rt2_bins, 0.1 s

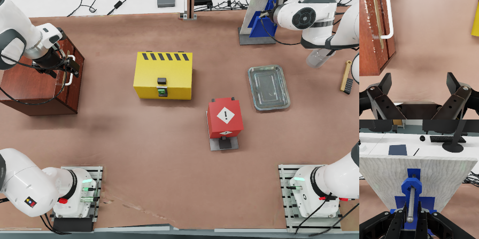R 777 -398 205, 75 0 -66, 0 -100 0, 21. L 404 484 303, 0 0 -100, -1 -100 0, 88. Camera -39 5 1038, 32 4 -95, -1 -100 -5

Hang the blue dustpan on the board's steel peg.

0 128 128 128 128 128 128 111 128 128 128 128 128 128 1
